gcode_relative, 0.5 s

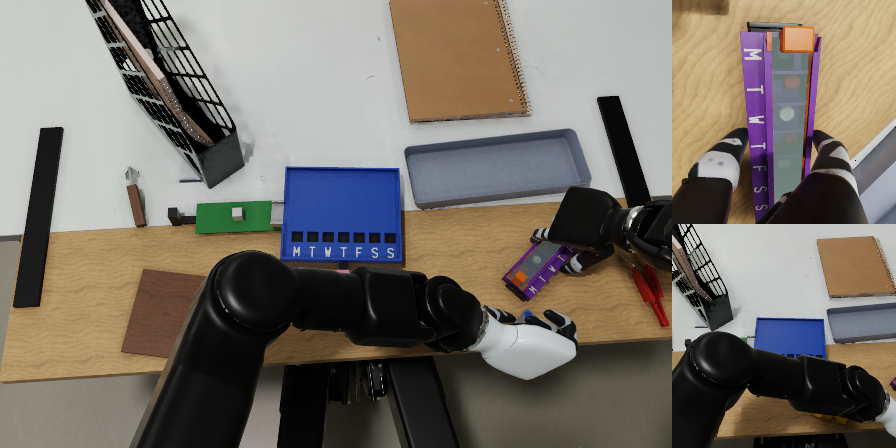R 484 -269 13, 12 13 -98, 69 70 17, 50, tips 10 35 210, 15 98 204, -3 54 137, -25 64 135, -47 75 135. L 352 -222 37, 40 -39 -83, -70 -71 -1, 50, tips 6 39 185, 15 140 185, 25 88 133, 47 95 126, 69 106 120. Camera 119 51 891, 42 0 -91, -1 -100 0

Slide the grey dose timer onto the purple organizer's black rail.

T1 G91 G1 X0.0 Y0.0 Z0.0 A0.0 B0.0 C0.0 S35.5
T2 G91 G1 X4.3 Y-17.2 Z-8.4 A0.3 B0.0 C-0.6 S35.9
